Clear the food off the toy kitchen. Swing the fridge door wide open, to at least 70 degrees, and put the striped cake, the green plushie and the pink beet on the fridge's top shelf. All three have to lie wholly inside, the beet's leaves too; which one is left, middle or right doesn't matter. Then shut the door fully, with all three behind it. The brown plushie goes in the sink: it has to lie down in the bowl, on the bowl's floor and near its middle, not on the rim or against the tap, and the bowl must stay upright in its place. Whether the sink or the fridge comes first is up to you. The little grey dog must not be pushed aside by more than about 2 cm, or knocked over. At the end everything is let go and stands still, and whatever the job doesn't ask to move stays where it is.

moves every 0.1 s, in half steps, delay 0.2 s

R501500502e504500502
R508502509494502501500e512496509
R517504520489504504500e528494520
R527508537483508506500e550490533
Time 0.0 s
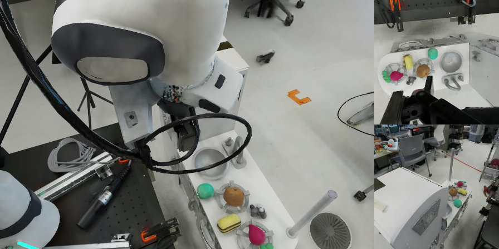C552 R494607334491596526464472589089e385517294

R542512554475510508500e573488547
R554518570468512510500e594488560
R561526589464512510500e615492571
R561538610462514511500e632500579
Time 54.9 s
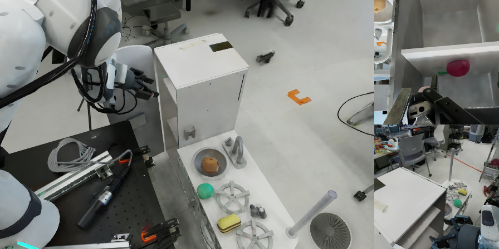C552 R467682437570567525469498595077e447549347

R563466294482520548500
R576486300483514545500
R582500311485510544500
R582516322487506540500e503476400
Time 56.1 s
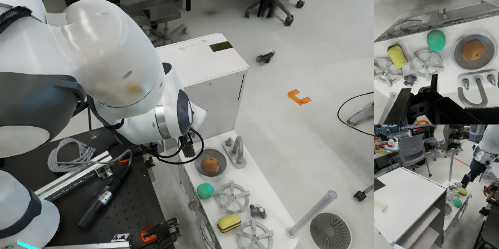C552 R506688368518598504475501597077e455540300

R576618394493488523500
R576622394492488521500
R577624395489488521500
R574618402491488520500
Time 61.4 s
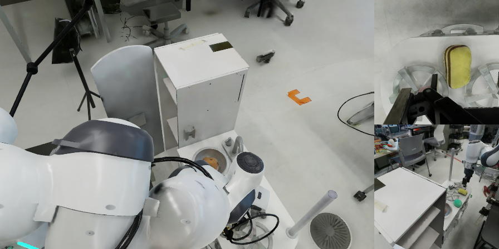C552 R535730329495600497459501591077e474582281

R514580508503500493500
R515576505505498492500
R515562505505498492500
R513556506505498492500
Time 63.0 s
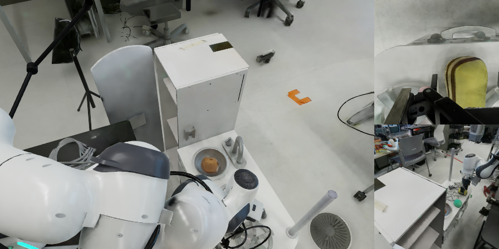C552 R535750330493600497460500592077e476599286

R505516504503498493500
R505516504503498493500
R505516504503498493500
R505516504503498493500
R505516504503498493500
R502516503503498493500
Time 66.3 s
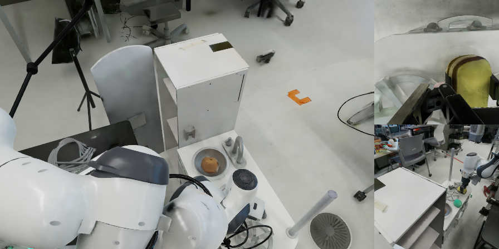C552 R539744332499600502459498591044e475595283

R461390500496506500490
R460418496494506501490
R463438497495506503490
R470460492495506503490
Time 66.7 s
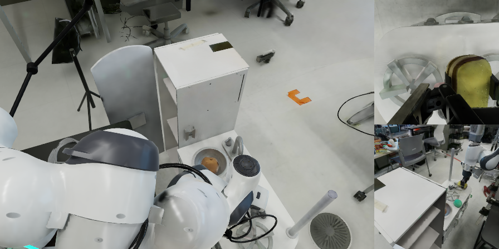C552 R538729334501600502460499592044e474583281

R477476493497504502490
R480484491497504502490
R483488491
R489488493
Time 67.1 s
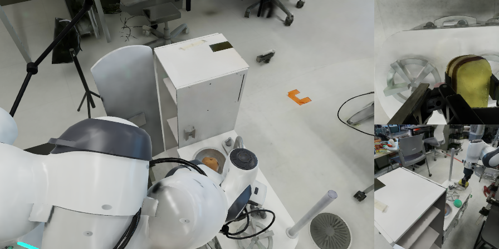C552 R536725334500600501460499592044e473579280

R489488493
R491486493
R491486493
R491486493
R491486493
R491488493
R491488493
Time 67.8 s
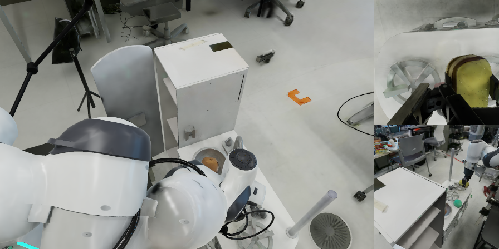C552 R535725334500600501461499592044e473578280

R492492495
R494494494
R494496494
R495498496
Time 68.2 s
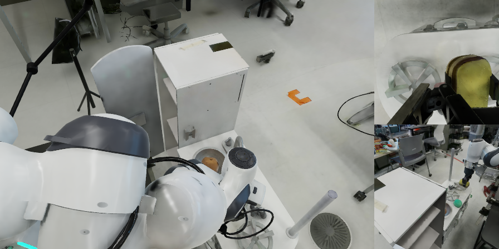C552 R535724334500600501461499592044e472577280

R495498496
R497498495
R497498495
R497498495
R497498495
R497498495
R497498495
R497500495
hold
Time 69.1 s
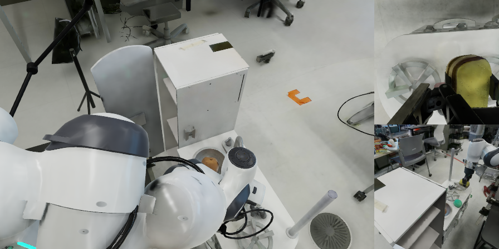C552 R534724334500600501462499592044e472576280

hold
hold
hold
hold
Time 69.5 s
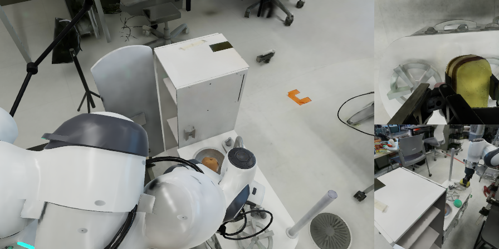C552 R534724333500600500462500593044e472576280

hold
R490486515499502498490
R479474527501504497490
R453444554502506492490
R435420574504506488490
R416396590504508484490
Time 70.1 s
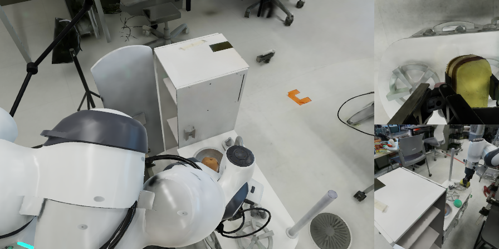C552 R532723335500600500464500593044e472574281

R405382594505508481490
R399376596505508481490
R394376596504508479490
R395380598505506478490
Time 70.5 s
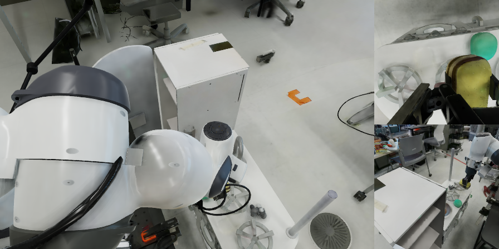C552 R519709351506600503470499595044e467559289

R395384601505506478490
R396392607506502475490
R396398611508500474490
R398408617509496472490
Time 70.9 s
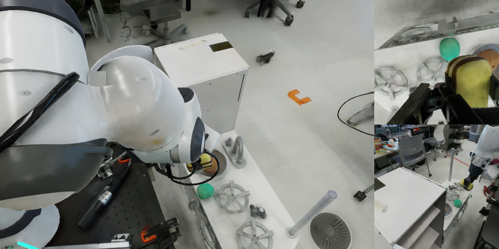C552 R503693366515599504475500597044e459544299

R398416625509492472490
R399432631509486469490
R402444636511484468490
R407458640512480465490
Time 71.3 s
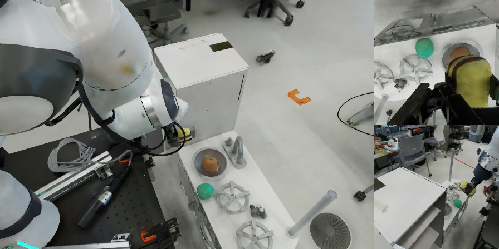C552 R487682385527596507473500596044e449534311

R409468648513476464490
R420480658517472462490
R430490671521468462490
R452504680526462461490
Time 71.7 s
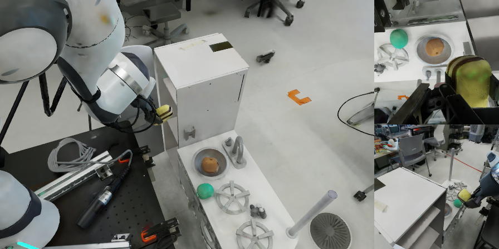C552 R472677404542589514464503593044e443532322

R470518686528460465490
R488530670526462470490
R500542652526466477490
R506542615520474486490
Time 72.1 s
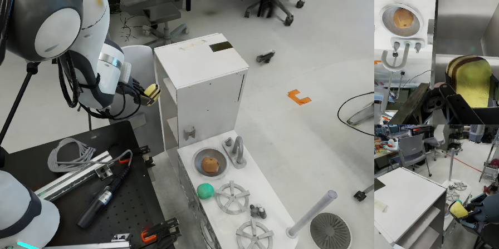C552 R465675426557575532447503585044e444536332

R507540589515480491490
R505528562510486497490
R502518546507492500490
R498512536505494501490
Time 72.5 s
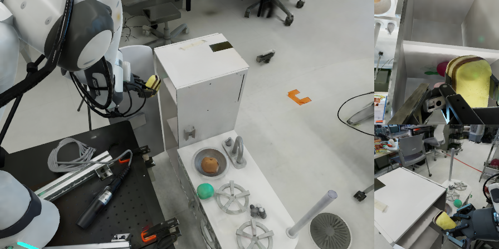C552 R466679437559568543439503579044e449544338

R498508532505494501490
R498508527504494500490
R498508527505494501490
R497508525505494501490
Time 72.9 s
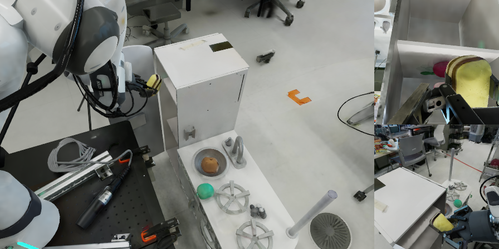C552 R466680439559568544439502579044e451546339

R497510525504494502490
R497510525504496502490
R497510523504496502490
R497510523504496502490
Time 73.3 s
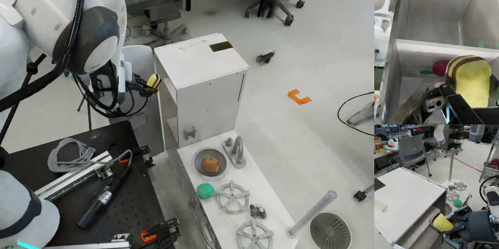C552 R466679439559567544439502579044e451546339

R497510523504496502490
R497510523504496502490
R497510523504496502490
R497510523504496502490
R496508516
R497506511
R497502507
R499498505
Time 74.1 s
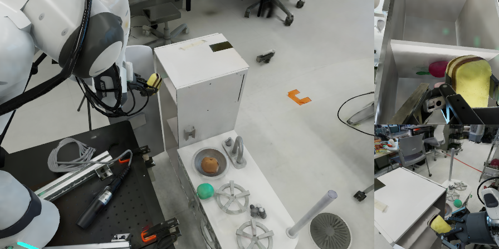C552 R466681441558567546438500578044e452548340

R498498504
R499498503
R498498504
R499498503
R499498503
R499498503
R499498503
R499498503
hold
R509504515502496499490
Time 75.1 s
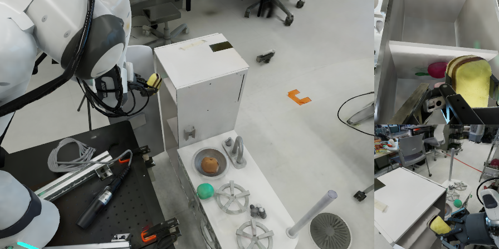C552 R466681442558567546438500578044e452548340

R520510525503494498490
R537520546504492495490
R549532559504490495490
R543534556503490498490
